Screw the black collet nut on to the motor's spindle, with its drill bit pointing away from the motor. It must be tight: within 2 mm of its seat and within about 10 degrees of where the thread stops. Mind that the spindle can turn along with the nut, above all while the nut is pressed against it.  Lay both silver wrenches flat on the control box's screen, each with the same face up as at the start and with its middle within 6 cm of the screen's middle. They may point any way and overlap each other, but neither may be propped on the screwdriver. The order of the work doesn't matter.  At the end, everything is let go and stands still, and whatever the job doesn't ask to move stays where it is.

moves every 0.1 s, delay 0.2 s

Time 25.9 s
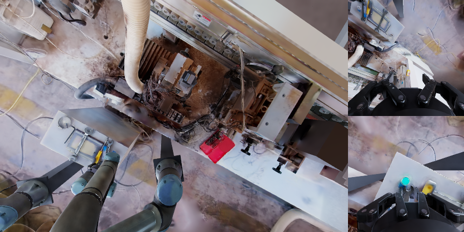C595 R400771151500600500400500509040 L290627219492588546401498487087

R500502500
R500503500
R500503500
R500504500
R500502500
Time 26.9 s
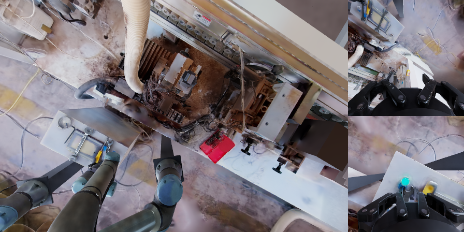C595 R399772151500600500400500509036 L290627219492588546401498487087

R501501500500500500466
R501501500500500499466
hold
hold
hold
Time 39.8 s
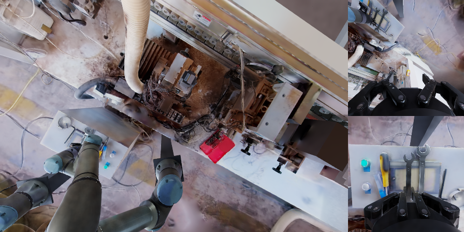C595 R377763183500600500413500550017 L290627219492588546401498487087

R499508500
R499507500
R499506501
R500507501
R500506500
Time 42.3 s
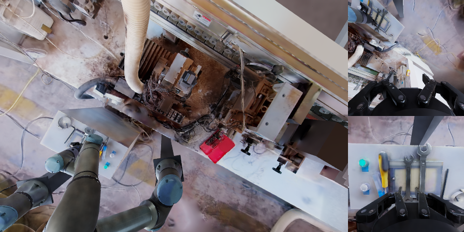C595 R377764183500600500413500550043 L290627219492588546401498487087

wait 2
R502499503500502500500
R507496514500507499500
R515492530500513499500
R524488546501520498500
R535485558502527497500
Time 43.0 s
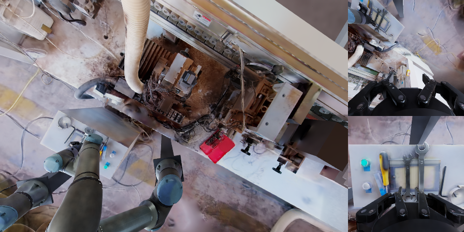C595 R379762186501600500416500554043 L290627219492588546401498487087

R546482568502533496500
R559479575502538495500
R571477577502543495500
R583475575502547494500
R595474570502550494500
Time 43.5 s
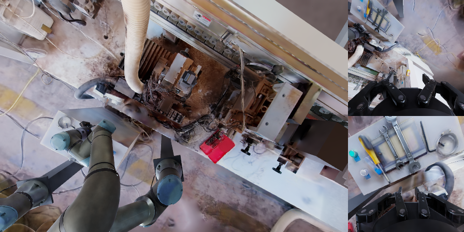C595 R402753218508600500457503590043 L290627219492588546401498487087

R605473563502552493500
R613473552502555493500
R618473539502556492500
R621473524502557491500
R620474510502556490500
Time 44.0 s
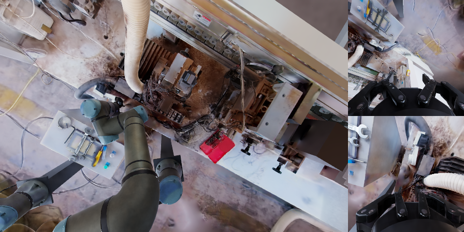C595 R451741245516598493540500592043 L290627219492588546401498487087

R616475496501556490500
R609477483500555490500
R600479473500553490500
R590481465500551490500
R578483459499548491500
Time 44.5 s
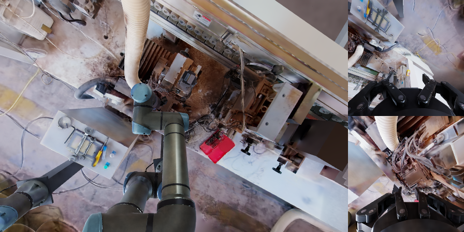C595 R499730243519596479593489535043 L290627219492588546401498487087

R567484456499544491500
R555486456498539492500
R545488459498535492500
R534491463498530494500
R525493469498524494500
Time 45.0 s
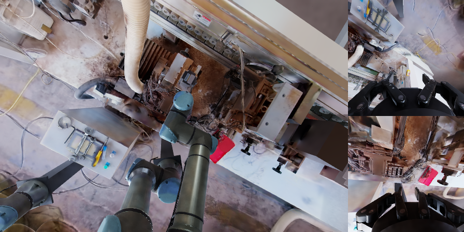C595 R531723224512593466591475466043 L290627219492588546401498487087

R517495476499517496500
R510497485499510497500
R505499493500504499500
hold
hold
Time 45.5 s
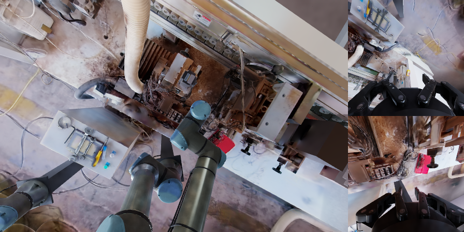C595 R540720212507592460574468441043 L290627219492588546401498487087

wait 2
R501502503500501500500
R504508509501504499500
R509517517503508498500
R514528525505512496500
R519538531506515496500
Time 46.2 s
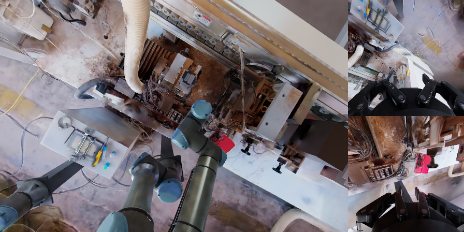C595 R541722214507592461572468438043 L290627219492588546401498487087

R521548536507519495500
R522557538507521495500
R520565537508523494500
R519572535508524495500
R515577531509525495500
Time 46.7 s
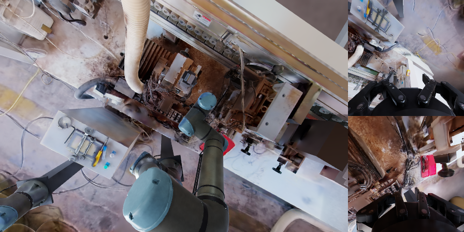C595 R550742229504595469550471418043 L290627219492588546401498487087

R512580527509526496500
R506581520509525496500
R503579515508524497500
R498575509507522498500
R495567505507521499500
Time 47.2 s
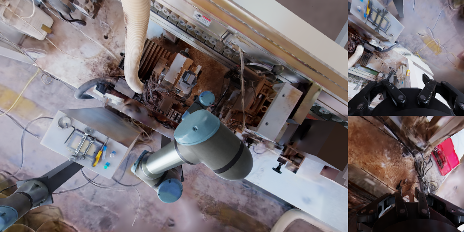C595 R556781242502599483508483402043 L290627219492588546401498487087

R492558500506518499500
R492548498505515499500
R493536498503511499500
R495522498502507500500
R497510499501503500500
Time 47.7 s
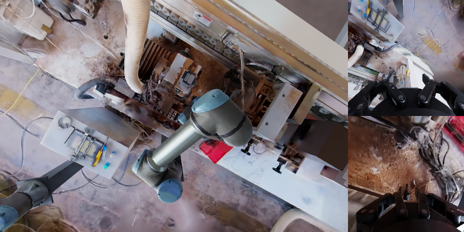C595 R553805243500600491482492402043 L290627219492588546401498487087

R499503500
hold
hold
hold
R500504500
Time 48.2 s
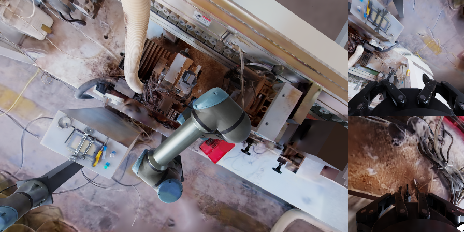C595 R552809243500600493478493403043 L290627219492588546401498487087

R500508500
R500507500
R500507500500499500500
R500507500
R500507500
R500506500
R500506500
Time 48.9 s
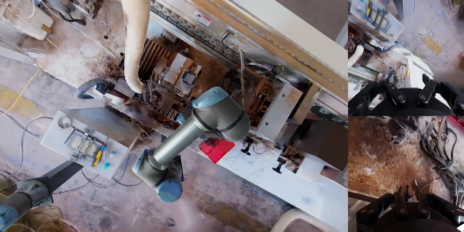C595 R552813243500600493479493403043 L290627219492588546401498487087

R500507500
R500505500500499500500
R500504500
R500504500
R501505500
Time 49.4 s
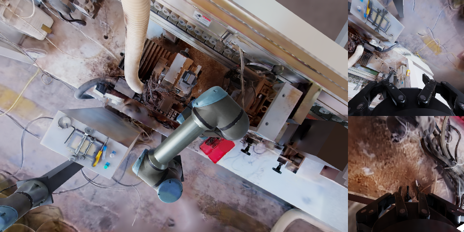C595 R552815243500600493479493402043 L290627219492588546401498487087

R501504500
R500504500
R500503500
R500503500
R500502500
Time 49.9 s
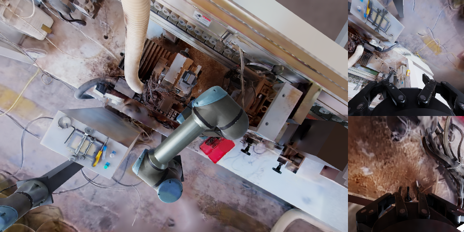C595 R553816243500600493479493402043 L290627219492588546401498487087

R500503500
R500503500
R500503500
R500503500500499500500
R500503500
